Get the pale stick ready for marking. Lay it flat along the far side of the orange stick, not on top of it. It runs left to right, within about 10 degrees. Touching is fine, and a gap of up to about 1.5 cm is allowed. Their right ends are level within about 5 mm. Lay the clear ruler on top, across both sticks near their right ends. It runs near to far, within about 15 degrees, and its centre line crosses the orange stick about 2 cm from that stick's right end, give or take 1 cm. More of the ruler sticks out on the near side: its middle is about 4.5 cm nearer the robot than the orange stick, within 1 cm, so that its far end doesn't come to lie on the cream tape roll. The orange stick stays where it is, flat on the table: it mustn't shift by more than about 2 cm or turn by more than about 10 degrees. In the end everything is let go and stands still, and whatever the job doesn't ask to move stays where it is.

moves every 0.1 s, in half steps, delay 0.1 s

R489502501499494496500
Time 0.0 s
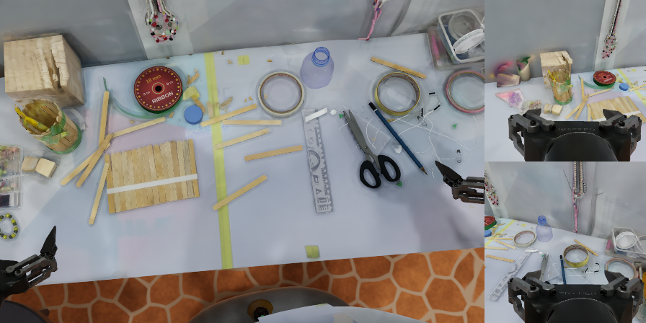C573 R586712322463560570589504545103e611666179 L420706291505558582600500494102e449659144

R478502505498490493500
R459502508497480489493
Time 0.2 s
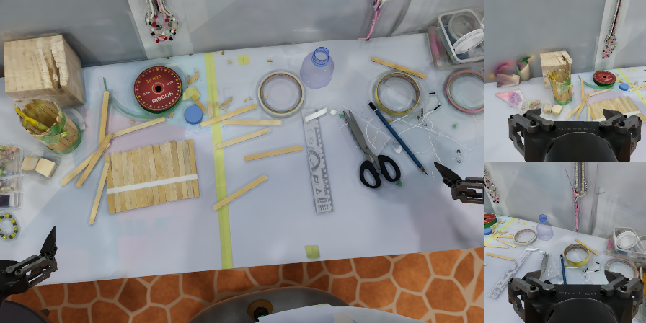C573 R585713322462562569589502546103e612666180 L420706291505558582600500494102e449659144

R446504511498474483493e584482552
R431504512497468481489e603478575
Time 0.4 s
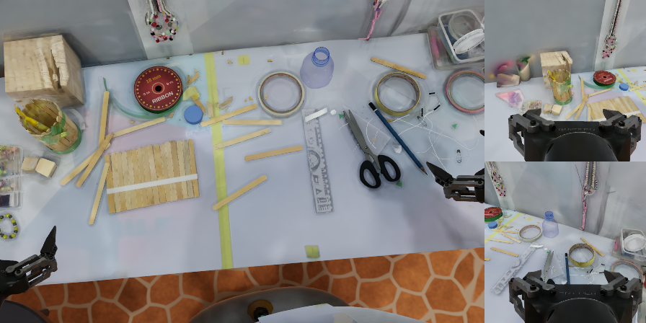C573 R581713323461564565585499553100e618666184 L420706291505558582600500494102e449659144

R420508507495462478493
R419506509496460476490
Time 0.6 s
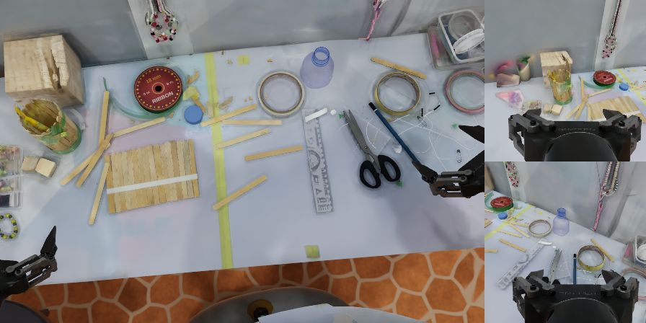C573 R574714323458569559578494562094e629663192 L420706291505558582600500494102e449659144

R418506506496460476493
R420510499494460474489
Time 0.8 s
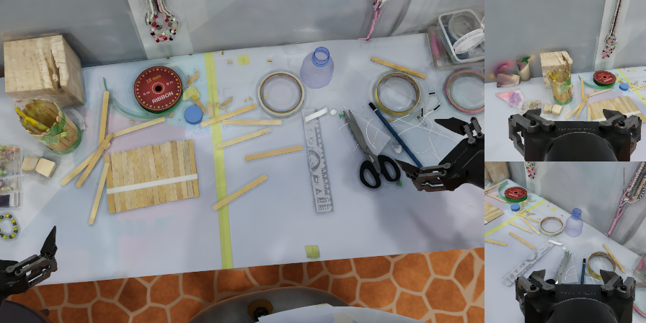C573 R566715325456573553569489572088e642657206 L420706291505558582600500494102e449659144

R421514493494460474492e596348743
R424514489494458474489
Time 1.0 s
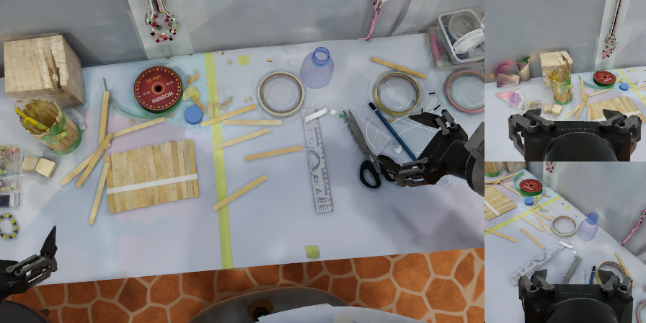C573 R558716325456578545558486580082e655644228 L420706291505558582600500494102e449659144

R430512491499458479493
R459508498497474481500e492446624
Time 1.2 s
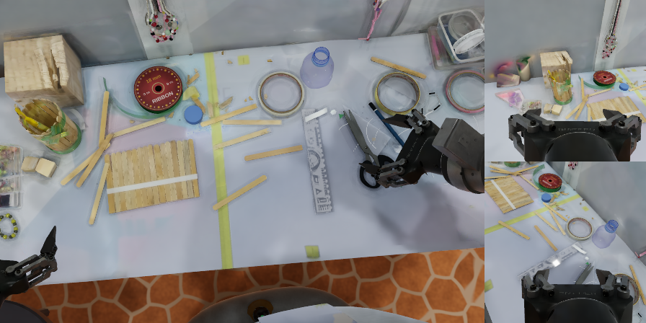C573 R550717323455581538547484587076e658635247 L420706291505558582600500494102e449659144

R455510497500466484493e482448630
R471508501498476475493e475418640
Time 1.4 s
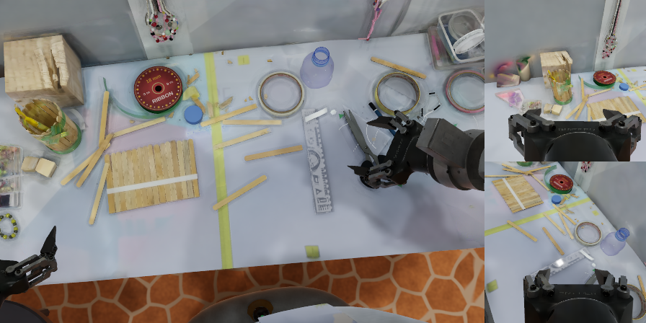C573 R545717322454582535540484590073e658633255 L420706291505558582600500494102e449659144

R457512500496468466495e430358724
R441514496494458457493e382316774
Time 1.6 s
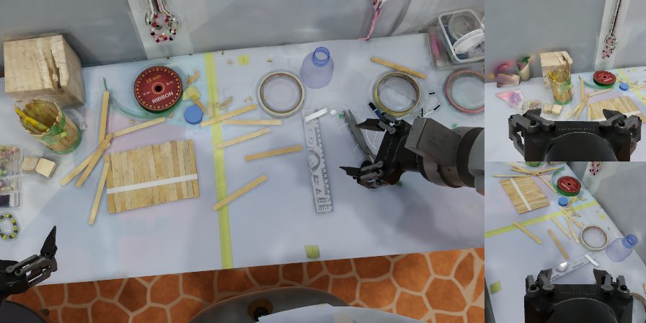C573 R541718321453582532536485592069e657633261 L420706291505558582600500494102e449659144

R438520493495444445494e333278807
R454530495501434430490e282240819
